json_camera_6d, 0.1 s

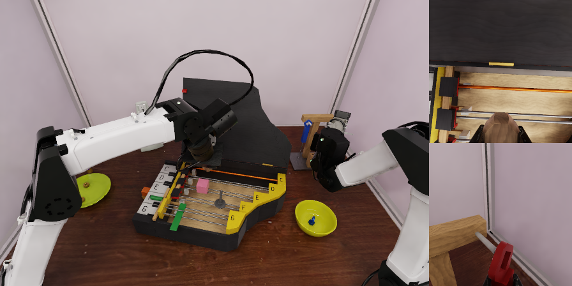R 406 -32 771, 55 -51 67, 84 32 -45, 18. L -20 56 670, 11 38 92, 98 11 -17, 30. Camera 630, -1 -78 -62
{"right": {"position": [0.406, -0.032, 0.771], "rotation": [-0.016, -0.802, -0.597, 0.836, 0.317, -0.448], "gripper": 0.018}, "left": {"position": [-0.020, 0.056, 0.670], "rotation": [0.165, -0.920, 0.356, 0.980, 0.111, -0.166], "gripper": 0.030}}

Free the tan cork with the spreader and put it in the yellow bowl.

{"right": {"position": [0.406, -0.034, 0.771], "rotation": [-0.016, -0.798, -0.602, 0.837, 0.319, -0.445], "gripper": 0.000}, "left": {"position": [-0.021, 0.053, 0.668], "rotation": [0.160, -0.922, 0.353, 0.980, 0.105, -0.169], "gripper": 0.000}}
